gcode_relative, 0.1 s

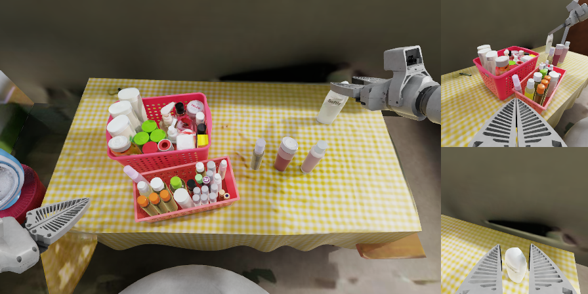R 739 -483 171, 76 17 -63, 22 -98 0, 58. L 460 183 162, 62 -58 -53, -68 -73 0, 0. Base. Camera 273 -111 716, 48 -3 -88, -8 -100 -1

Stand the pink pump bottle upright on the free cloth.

T1 G91 G1 X-0.8 Y6.4 Z12.5 A-0.3 B0.4 C0.6 S60.3
